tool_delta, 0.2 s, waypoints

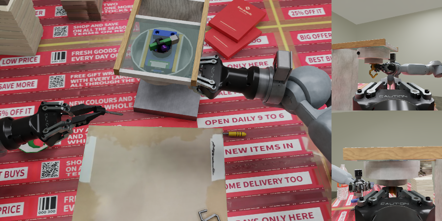R -5 596 453, -99 -6 14, 14 0 99, 15. L -138 623 371, 97 -17 19, 19 1 -98, 14. Camera 840, 0 86 51, 100 0 0

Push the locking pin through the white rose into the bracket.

R500500500500500500485 L505490499502504492486
